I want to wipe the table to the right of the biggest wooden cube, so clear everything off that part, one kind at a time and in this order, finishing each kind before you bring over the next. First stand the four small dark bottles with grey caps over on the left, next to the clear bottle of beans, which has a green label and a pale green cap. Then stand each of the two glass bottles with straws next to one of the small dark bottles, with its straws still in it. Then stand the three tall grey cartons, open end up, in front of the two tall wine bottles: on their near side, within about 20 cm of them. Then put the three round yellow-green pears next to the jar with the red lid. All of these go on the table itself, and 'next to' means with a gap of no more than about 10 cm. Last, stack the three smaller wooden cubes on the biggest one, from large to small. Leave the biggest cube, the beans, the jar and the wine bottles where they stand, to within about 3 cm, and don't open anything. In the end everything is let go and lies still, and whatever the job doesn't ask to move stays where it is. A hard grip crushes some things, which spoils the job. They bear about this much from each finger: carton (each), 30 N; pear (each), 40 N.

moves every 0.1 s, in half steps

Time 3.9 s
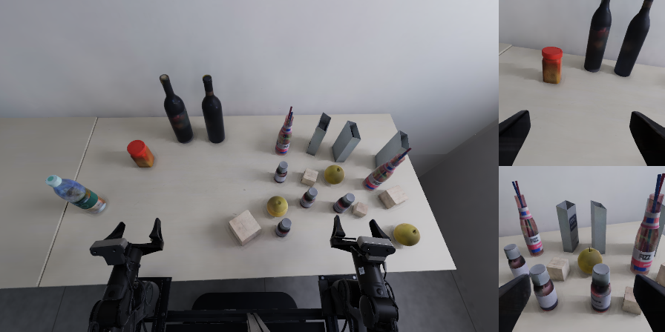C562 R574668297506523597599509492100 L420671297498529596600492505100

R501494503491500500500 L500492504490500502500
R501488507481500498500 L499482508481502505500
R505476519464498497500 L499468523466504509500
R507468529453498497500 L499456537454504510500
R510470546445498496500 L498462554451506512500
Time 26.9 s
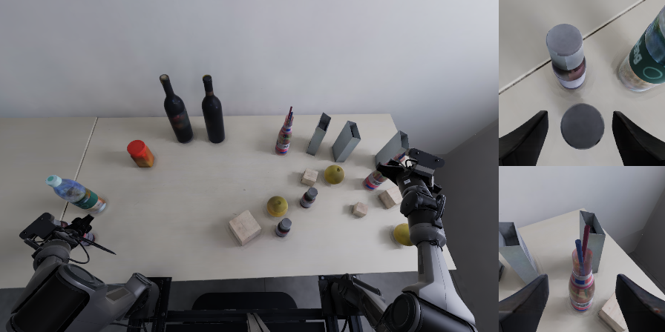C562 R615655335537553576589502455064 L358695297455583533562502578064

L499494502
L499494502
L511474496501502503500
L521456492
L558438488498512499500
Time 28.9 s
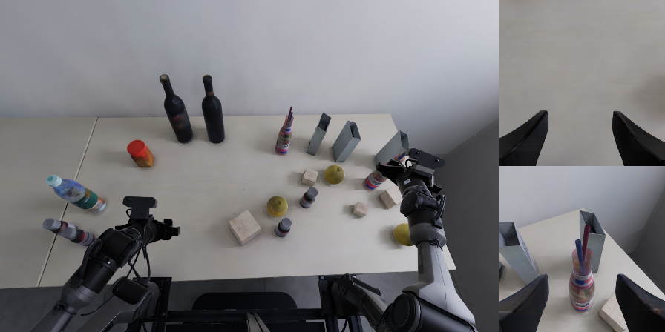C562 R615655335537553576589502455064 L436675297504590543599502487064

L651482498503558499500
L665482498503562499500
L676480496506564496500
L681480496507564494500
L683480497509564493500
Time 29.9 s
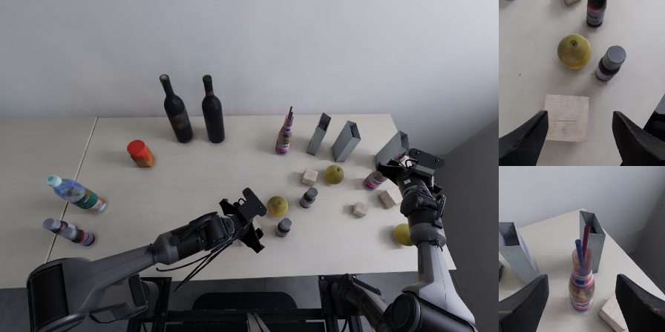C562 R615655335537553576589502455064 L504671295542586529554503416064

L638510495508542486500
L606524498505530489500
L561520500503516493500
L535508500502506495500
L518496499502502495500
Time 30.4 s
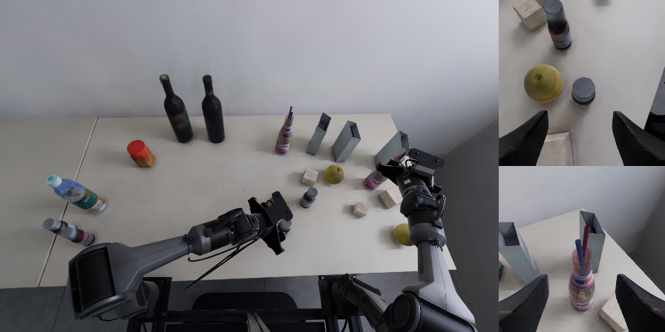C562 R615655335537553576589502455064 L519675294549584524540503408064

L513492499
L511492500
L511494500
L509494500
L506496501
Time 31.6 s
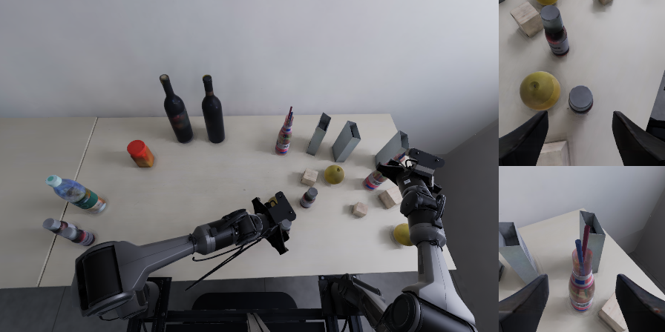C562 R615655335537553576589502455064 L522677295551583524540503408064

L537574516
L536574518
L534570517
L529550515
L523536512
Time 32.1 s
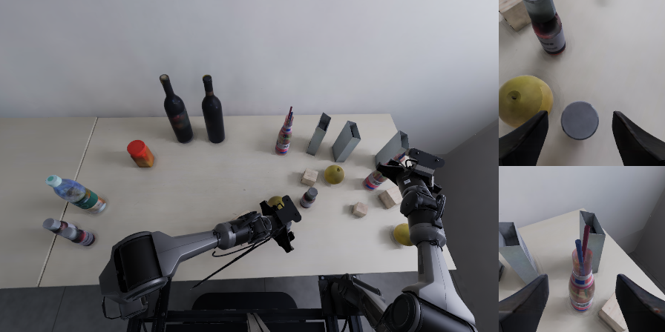C562 R615655335537553576589502455064 L529692298550583524540502408064

L513516506
L507506503
hold
hold
hold
hold
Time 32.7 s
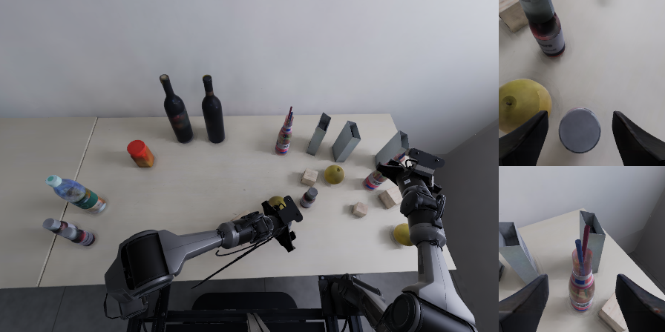C562 R615655335537553576589502455064 L530693299551583524540502408064

L500498500500502500460
L500498500500500500460
L500500500500500500460
L497500501500500500465
L498500499500500500465
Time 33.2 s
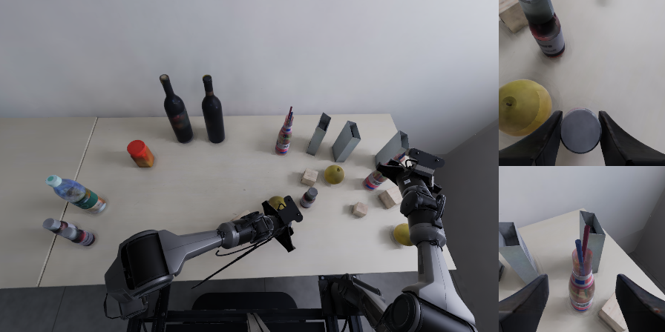C562 R615655335537553576589502455064 L530693299551583524539503408035

L497500501500500500465
L496480498
L495460498
L484422491498494499490
L478386486499488497490
L454364484500478496490
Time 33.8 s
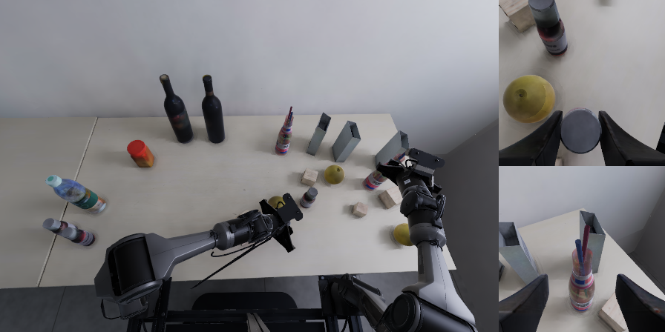C562 R615655335537553576589502455064 L527684297548584525543502410035

L435362485502472496490
L404388500502466496490
L387414514501464498490
L364450532501460498490
L347476547500456500490
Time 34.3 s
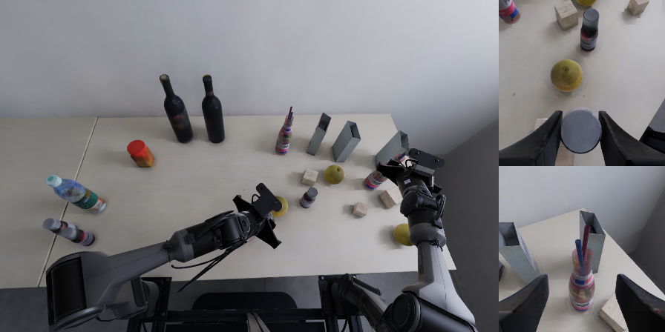C562 R615655335537553576589502455064 L508665298543583536562502422035

L336496555502454501490
L334506556502456501490
L335512553502456501490
L338514551502454501490
L339516548503454499490
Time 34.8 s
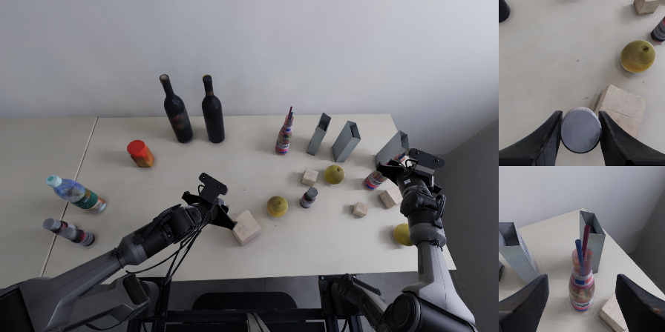C562 R615655335537553576589502455064 L475668309528584547584503445035

L339516548503452497490
L339520543503452497490
L343522539503452497490
L345526535503452497490
L344526532505450498490
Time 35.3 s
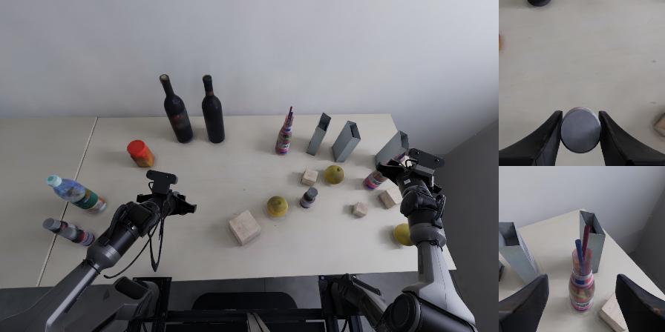C562 R615655335537553576589502455064 L441674318509584553598503479035

L345528531504450500490
L343528530504450500490
L342530532504450500490
L341534533504452500490
L351538531504456500490
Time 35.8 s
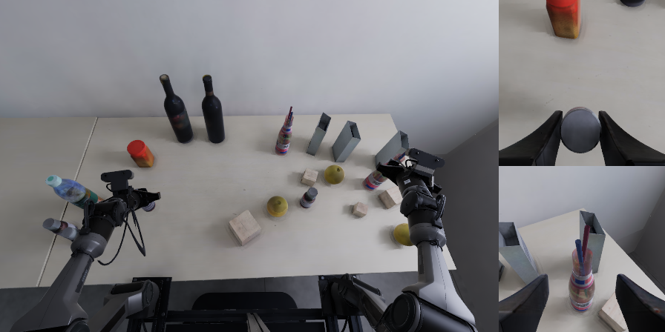C562 R615655335537553576589502455064 L408681324489584554599503515035

L359540528504458500490
L389544524504468500490
L415542520504476500490
L446536518505486502490
L467532512504492502490
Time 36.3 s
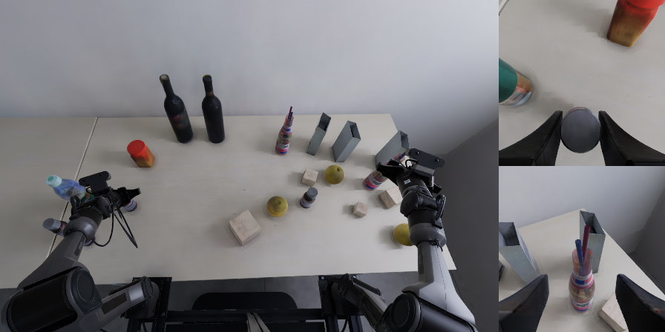C562 R615655335537553576589502455064 L390691327480584551594503533035

L483526508504496502490
L490524502
L493514501
L496506500
L497506497
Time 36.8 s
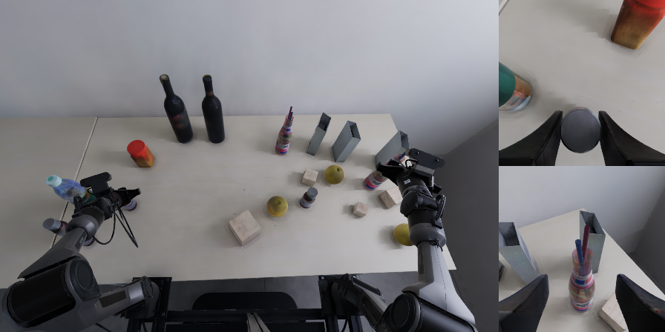C562 R615655335537553576589502455064 L389694328479582552594503534035

L497506497
L498506495
L498506495
L500506496
L500506496
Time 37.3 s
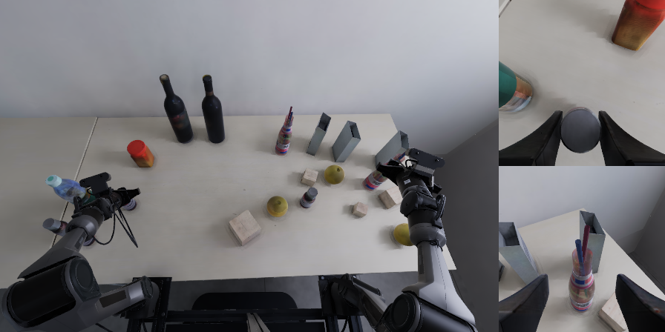C562 R615655335537553576589502455064 L388694329478582553594503534035

L502506496
L502506496
L502504496
L502504496
L502504496
L502504496
L502504496
L502504496
L502504496
L502504496
L501504498
L501504498
L501504498
L501504498
hold
L501504498
hold
L501502498498500499530
L501502498498500499530
L501502498498500499526
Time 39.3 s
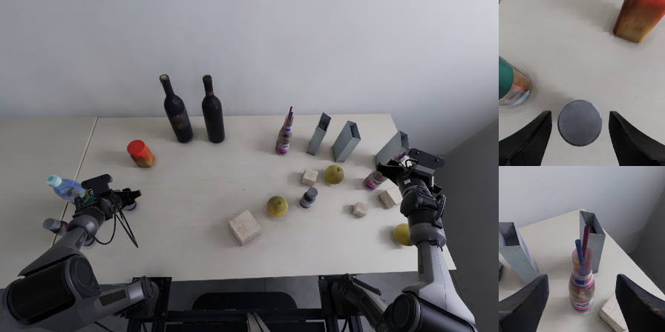C562 R615655335537553576589502455064 L389696327480584550594502534060

L497488507504500502508
L495482511507500503500
L495484511507500503500
L495484511507500503500
L502466501505500502500
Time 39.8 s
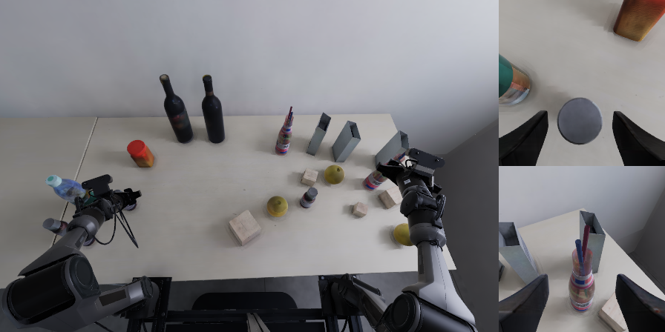C562 R615655335537553576589502455064 L389696327479584550594502535064

L508450491
L535434476500506500500
L559428465496512498500
L599432463491526496500
L626440466489536495500
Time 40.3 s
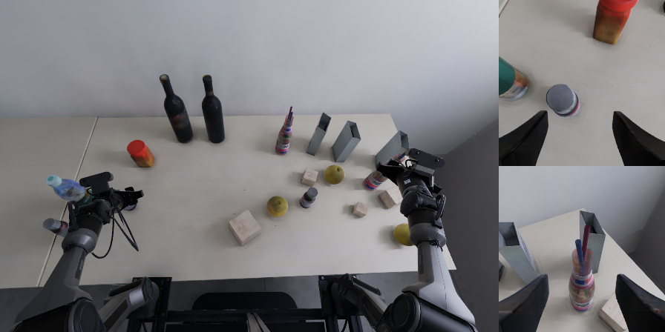C562 R615655335537553576589502455064 L399682323484583553597502526064

L646458476486542496500
L653468484486544496500
L656478492487544499500
L659480495489544500500
L661484496492544499500
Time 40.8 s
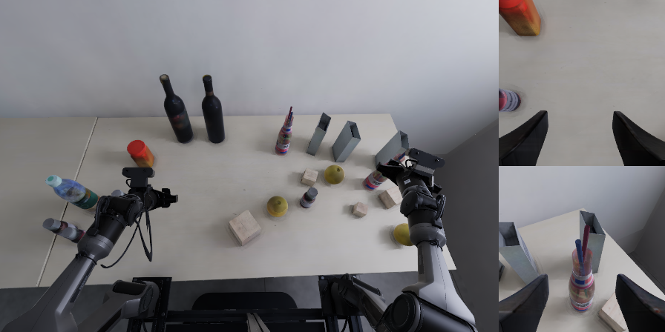C562 R615655335537553576589502455064 L431675321502587550600502493064

L663490497491544500500
L665492498493544501500
L665492498495544502500
L665492498495542502500
L665492498497542503500
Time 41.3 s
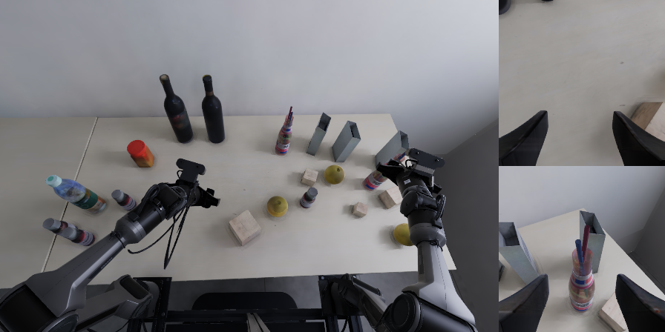C562 R615655335537553576589502455064 L465672321518588544592501461064

L665492496497540503500
L665494496499540502500
L664496493501540503500
L665496491502542501500
L666496490503542499500
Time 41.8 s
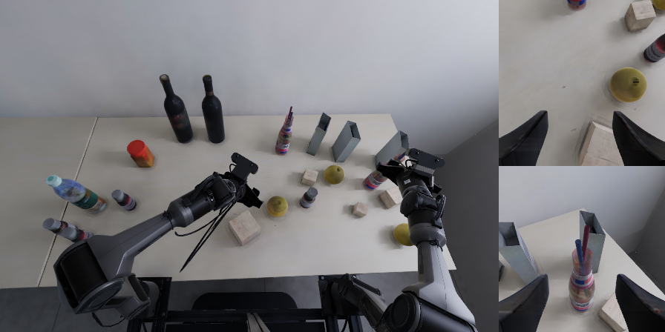C562 R615655335537553576589502455064 L499669322530587540578502437064

L667498488503542499500
L668498486503542497500
L666496485504544495500
L657502486505540493500
L650510487503538493500
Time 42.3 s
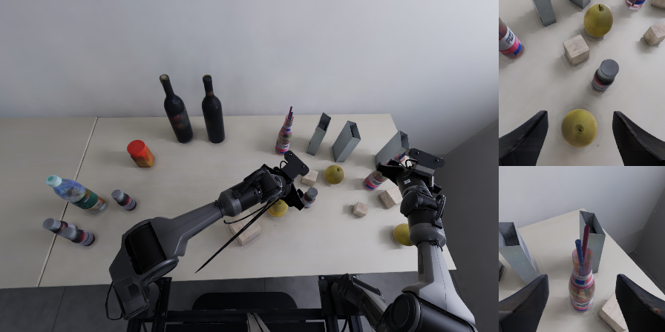C562 R615655335537553576589502455064 L533668321544583534557503418064

L618528490502528496500
L588542493501520498500
L547536492497510501500
L523522493497506501500
L510506491
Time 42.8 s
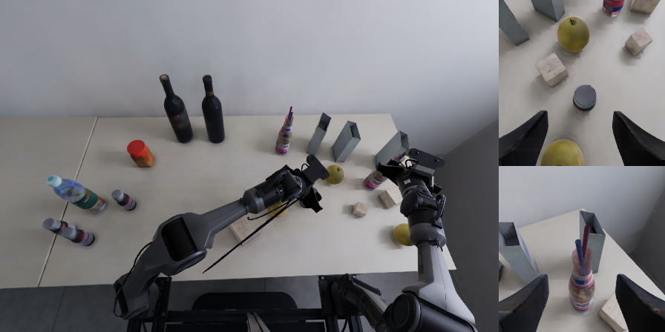C562 R615655335537553576589502455064 L546674322548582530548503413064

L506500492
L506502492
L506502492
L504502491
L503504493
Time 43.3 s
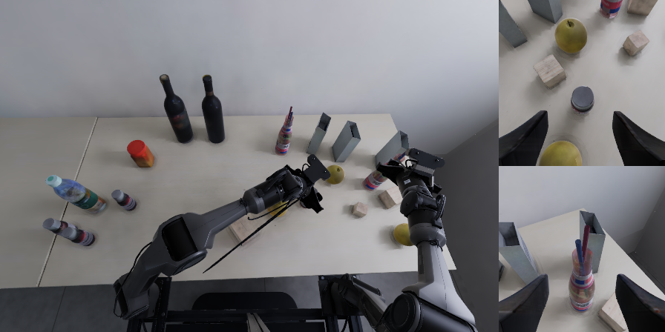C562 R615655335537553576589502455064 L547673321549582529548502412064

L501504494
L499504497
hold
hold
L507520505
L516538509
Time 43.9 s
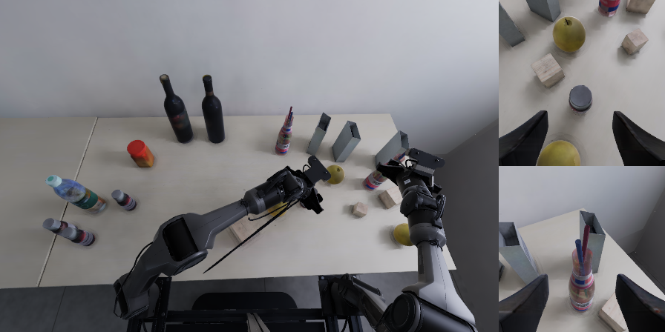C562 R615655335537553576589502455064 L547675321549583528547502412064

L528560516
L536570522
L540566524
L540558524
L535540520502500495500
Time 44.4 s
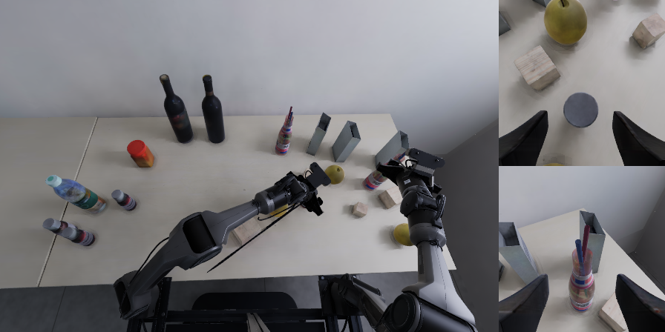C562 R615655335537553576589502455064 L553691324547584527547502412064

L528526516502500495500
L519508511502500495500
L512496507504500495500
L508490506504500495500
L508488506504500495500
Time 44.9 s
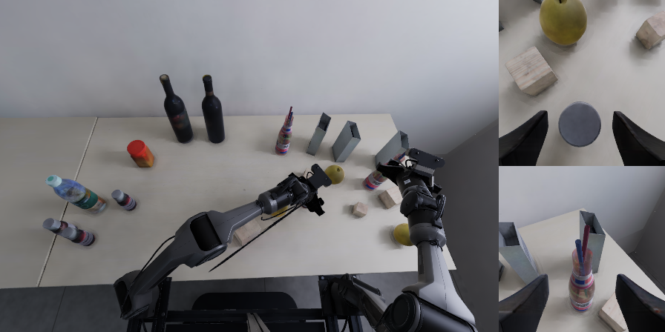C562 R615655335537553576589502455064 L555694325547584527547502412064

L507490505
L507490505
L505492504
L503494503
L501496503
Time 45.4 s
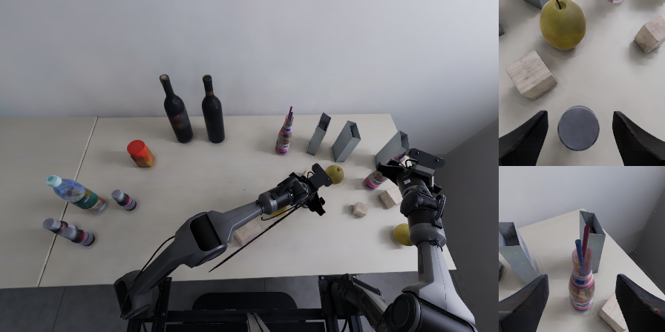C562 R615655335537553576589502455064 L556693325549583528547502412064

L499496502
hold
L500498500500500500460
L500498500500500500460
L500498500500500500460
